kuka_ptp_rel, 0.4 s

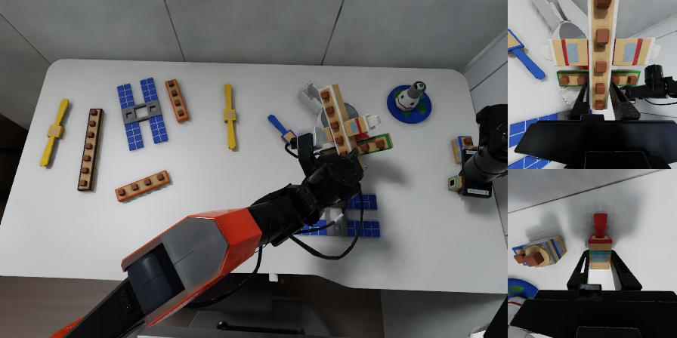R joints -17 139 -98 42 -11 84, 403 -460 21, -3 -26 -97, -99 13 0, 31. L joints -55 142 -95 -24 19 -61, 417 -154 125, 75 -50 -44, -2 -67 74, 31. Camera 178 23 690, 32 2 -95, 8 -100 0

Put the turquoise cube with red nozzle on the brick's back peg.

R: PTP_REL {A1 -0.26, A2 -1.52, A3 -3.28, A4 4.74, A5 0.31, A6 -0.12}
R: GRIP(0.0)
L: GRIP(0.0)
